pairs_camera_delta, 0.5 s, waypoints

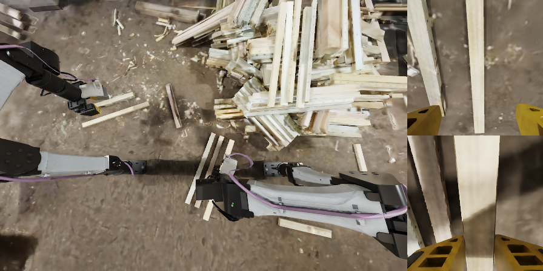R 74 191 516, -1 19 98, 93 35 -6, 23. L -480 -138 511, 1 18 98, 34 92 -17, 61. Camera 606, -1 -16 -99

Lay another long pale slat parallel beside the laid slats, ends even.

R: position x=+1 y=-3 z=+9 rotation rx=+1.2 ry=+0.9 rz=+0.0 grip=-13 | L: position x=+0 y=+0 z=+0 rotation rx=-0.4 ry=-0.3 rz=-0.4 grip=+1
